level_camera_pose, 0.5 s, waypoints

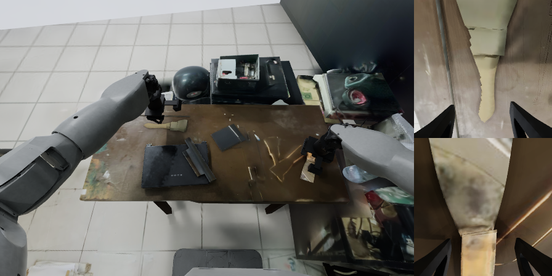R 433 779 357, 5 99 12, -91 0 42, 65. L -207 725 517, 1 100 6, -2 6 -100, 54. Base. Head 0 60. Camera 799, 0 87 49, 100 0 0
R608695339505599512409500542065 L448681379501600506498506400054 B500500500 E500500

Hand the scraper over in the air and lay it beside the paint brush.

R609696339506599511409501542065 L448681379501600505499505400056 E500501
